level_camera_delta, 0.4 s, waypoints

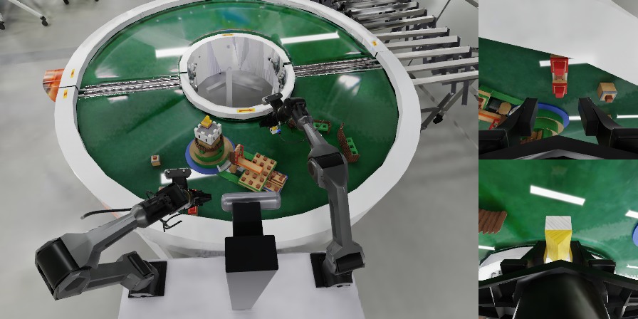R 153 829 759, -20 88 44, -90 1 -44, 31. L -156 797 385, -1 91 41, -100 3 -9, 50. Camera 920, 1 82 57, 100 -1 0

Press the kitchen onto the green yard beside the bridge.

R457476415498459499469 L500500500500500500501
